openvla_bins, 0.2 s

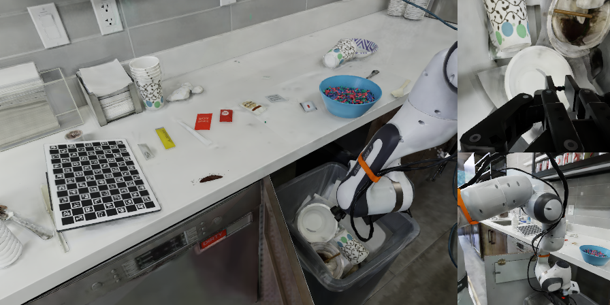R 377 217 1024, -5 67 74, -86 34 -37, 18. Camera 525, -5 -75 -65

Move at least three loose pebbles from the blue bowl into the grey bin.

126 141 146 128 127 128 1
